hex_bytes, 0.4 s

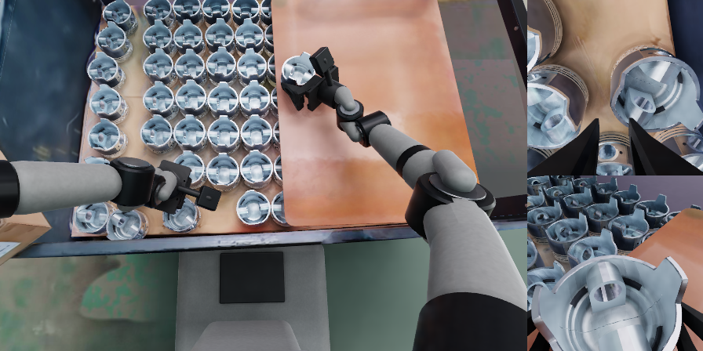R 98 695 426, -66 37 65, 71 2 71, 88. L -185 707 119, 0 100 -4, -29 -4 -96, 24. Camera 810, 2 97 23, 100 -2 0

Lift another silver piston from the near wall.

80F7F980880380180100181F804922804801808B8E
